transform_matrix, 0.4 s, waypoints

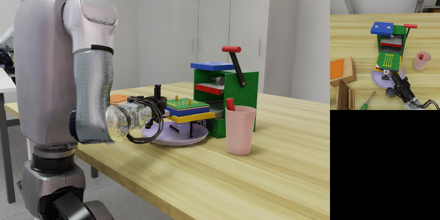R 271 -3 116, 89 46 0, 0 1 -100, 8. L 220 348 81, 100 6 2, -2 2 100, 23. Camera -265 -676 291, 61 76 -22, 78 -62 0
right matrix: 0.459 -0.003 0.889 0.271 -0.888 0.011 0.459 -0.003 -0.012 -1.000 0.002 0.116; gripper: 0.008
left matrix: -0.059 -0.021 0.998 0.220 0.998 0.019 0.059 0.348 -0.020 1.000 0.019 0.081; gripper: 0.023

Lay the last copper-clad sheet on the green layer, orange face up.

right matrix: 0.459 -0.003 0.888 0.271 -0.888 0.011 0.459 -0.003 -0.011 -1.000 0.002 0.116
left matrix: -0.050 0.009 0.999 0.221 0.999 0.011 0.050 0.347 -0.011 1.000 -0.010 0.071; gripper: 0.024
